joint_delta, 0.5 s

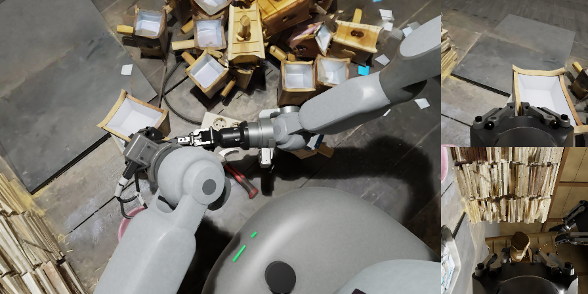R joints -22 50 -72 70 -33 -5 55, 478 -46 249, 66 75 2, -3 -1 100, 29. L joints 13 -68 47 -99 -98 0 -84, 533 12 309, 66 8 -74, 23 -97 9, 9. Camera 262 9 1012, 15 -17 -97, -74 -68 0

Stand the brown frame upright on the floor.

R500499500503497497498526 L499498500496501500500491
